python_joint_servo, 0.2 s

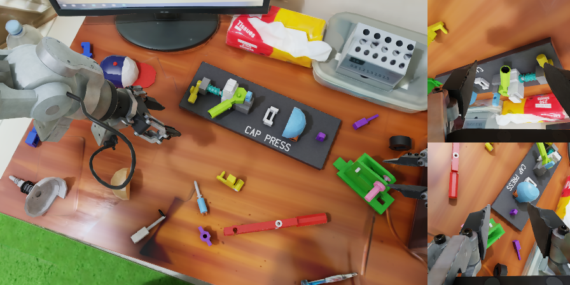R joints 41 18 -72 98 27 18 -64, 462 -206 246, 11 61 -79, 77 45 45, 36. L joints 116 41 -54 -107 73 -16 -7, 479 176 105, 30 -44 -85, 66 73 -15, 66. Camera 240 4 842, 29 10 -95, 32 -95 0
right.servo_j([0.717, 0.320, -1.249, 1.718, 0.467, 0.308, -1.122])
right.gripper.move(0.036)
left.servo_j([2.022, 0.717, -0.943, -1.862, 1.281, -0.287, -0.118])
left.gripper.move(0.066)

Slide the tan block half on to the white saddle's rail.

right.servo_j([0.719, 0.320, -1.248, 1.722, 0.467, 0.308, -1.123])
right.gripper.move(0.037)
left.servo_j([1.976, 0.668, -0.924, -1.970, 1.166, -0.310, 0.060])
left.gripper.move(0.067)
